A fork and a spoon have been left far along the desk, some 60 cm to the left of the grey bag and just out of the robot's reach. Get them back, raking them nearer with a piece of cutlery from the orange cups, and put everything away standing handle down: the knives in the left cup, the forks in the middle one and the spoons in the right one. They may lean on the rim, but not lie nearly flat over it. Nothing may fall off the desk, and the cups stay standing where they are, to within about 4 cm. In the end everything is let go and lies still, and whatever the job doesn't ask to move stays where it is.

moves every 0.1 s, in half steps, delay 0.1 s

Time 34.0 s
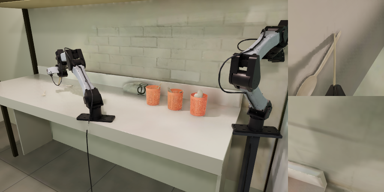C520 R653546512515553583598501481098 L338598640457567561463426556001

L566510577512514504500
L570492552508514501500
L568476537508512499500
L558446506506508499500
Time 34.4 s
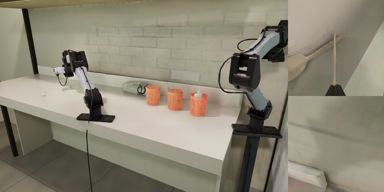C520 R653546512515553583598501481098 L348599650460564566469423556001

L551416479504504497500
L541382449497504492500
L530356439493504491500
L529356445493504491500
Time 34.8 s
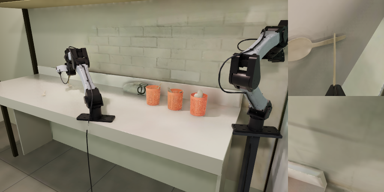C520 R653546512515553583598501481098 L353594647463567564468426559001

L533370450495504491500
L530416458495504493500
L525452467495504493500
L517468480
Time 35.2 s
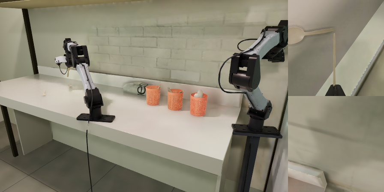C520 R653546512515553583598501481098 L356579642464570562467429562001

L512464489
L509460495508502499500
L506456499508502501500
L506456501510502501500
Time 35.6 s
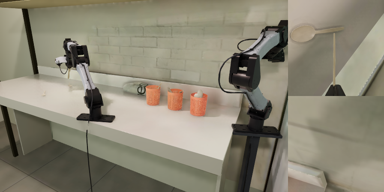C520 R653546512515553583598501481098 L357580640466573559465432564001

L506456501510502501500
L506462501510502501500
L506462501510502501500
L506462501510502501500
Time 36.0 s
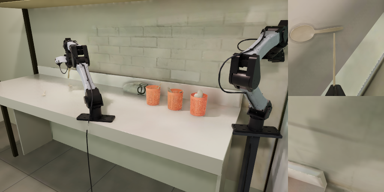C520 R653546512515553583598501481098 L357580639466573559465432565001

L504458501510502501500
L506456503510502501500
L500500500500500500500
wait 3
L533476478498510502500
L566452456496520501500
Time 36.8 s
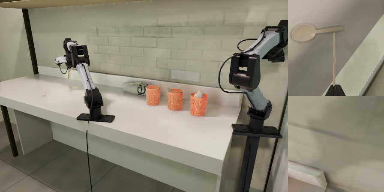C520 R653546512515553583598501481098 L357581639467574559465432565001

L597420440497530504500
L606374444507536509500
L583388471513530510500
L589408471509532507500
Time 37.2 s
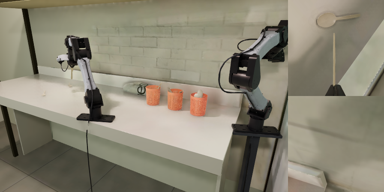C520 R653546512515553583598501481098 L368573628472577558473436572000

L594438460499532504500
L610446446494536503500
L621426438496540503500
L624410432497540504500
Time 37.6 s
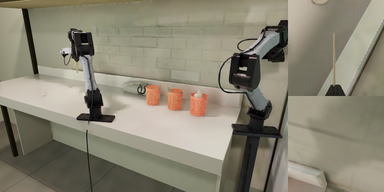C520 R653546512515553583598501481098 L383561621479576562487435575000

L621412427497540504500
L621424425494540503500
L621434425492540503500
L610446432492536503500
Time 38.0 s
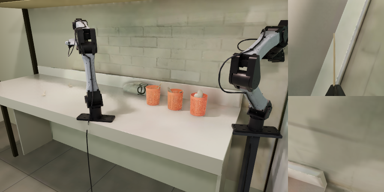C520 R653546512515553583598501481098 L398548612487575565502435576000

L599446437494534501500
L584450443496530501500
L584464443496532501500
L589480441496534503500
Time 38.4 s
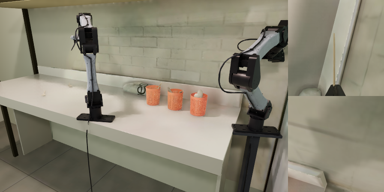C520 R653546512515553583598501481098 L412540603496577563516438577000

L569490453498526502500
L567502454498528502500
L568510457497530504500
L581514452496536503500
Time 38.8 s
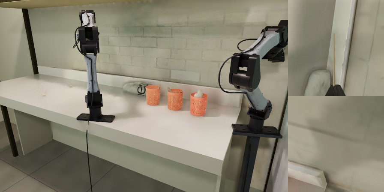C520 R653546512515553583598501481098 L421539596501578562526440575000

L589508451499538504500
L586506449501538504500
L584508447499538504500
L584508449501538504500
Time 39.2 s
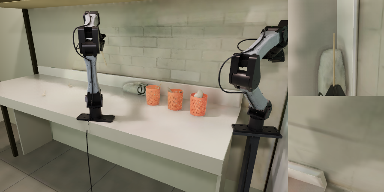C520 R653546512515553583598501481098 L433542589509580559541443571000

L583510451499538504500
L584512449499538504500
L582510448499536504500
L580514446499536506500
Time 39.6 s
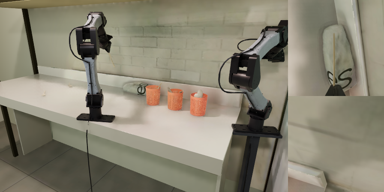C520 R653546512515553583598501481098 L446543581518581556555444562000

L576514446499536506500
L574514447499534506500
L572516447499532508500
L572516447499532508500
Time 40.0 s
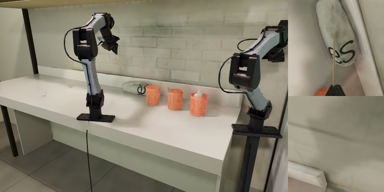C520 R653546512515553583598501481098 L459545573527581552568446550000

L570516447499532508500
L565516448501530508500
L565518448501530508500
L565516448501530508500
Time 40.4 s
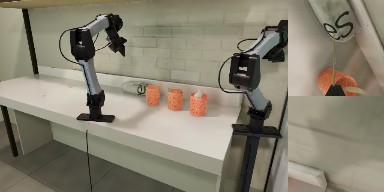C520 R653546512515553583598501481098 L472548565533583545578449536000

L565514452503528506500
L565514454503528506500
L567514454503526506500
L544508472504516503500
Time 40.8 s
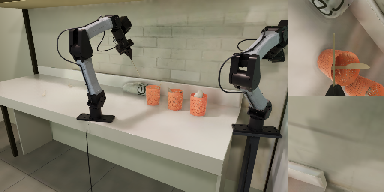C520 R653546512515553583598501481098 L485550555538584538586453518000

L541510477502514502500
L539512481502512502500
L545514478501514504500
L534514484500510502500
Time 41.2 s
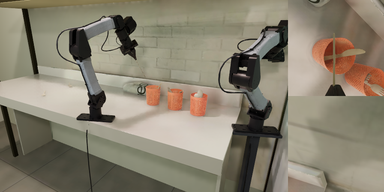C520 R653546512515553583598501481098 L491550550541584536588454508000

L528514490500506502500
L525512491500506502500
L528512488500506502500
L526512489500506502500
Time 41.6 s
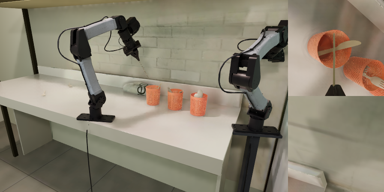C520 R653546512515553583598501481098 L494551548542584534589455503000

L523510491500504502500
L521508493500504502500
L521508493500504502500
L521506493500504500500
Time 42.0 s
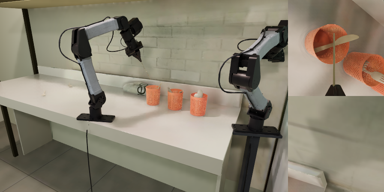C520 R653546512515553583598501481098 L497553546541585532590457500000

L517502494
L512500498
L510502501
L508502501
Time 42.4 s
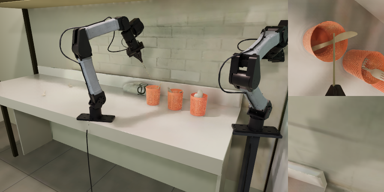C520 R653546512515553583598501481098 L498553546542585531590456498000

L508502501
L508502501
L508502501
L508502501
L508502501
L508502501
L506502501
L504502501
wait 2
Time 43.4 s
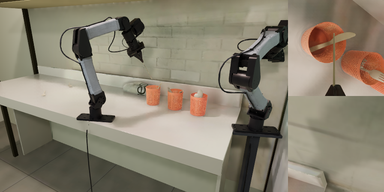C520 R653546512515553583598501481098 L499553546542585532590456498000

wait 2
L504516503497498504500
L507530507495498507500
L515548512492498513500
L518560515490498517500
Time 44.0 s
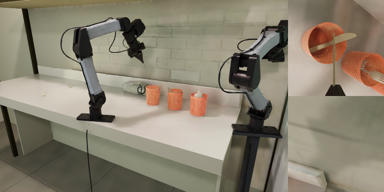C520 R653546512515553583598501481098 L500556547540586531591458500000

L518566517487498518500
L518568515487498520500
L517570512485498520500
L515570512485500522500
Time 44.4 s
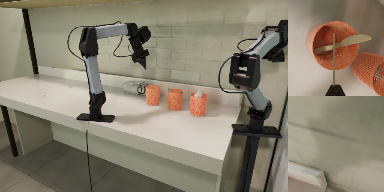C520 R653546512515553583598501481098 L504565549532591525594467502000

L511572510485500522500
L509574507485500522500
L507566507485500520500
L503560504485500518500
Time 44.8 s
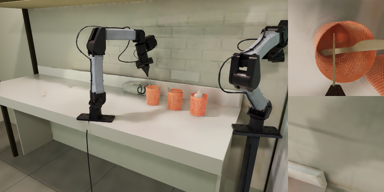C520 R653546512515553583598501481098 L507577551521596518597478505000

L500546502490500515500
L498530500492500511500
L494514497495500507518
L492508497495500505518
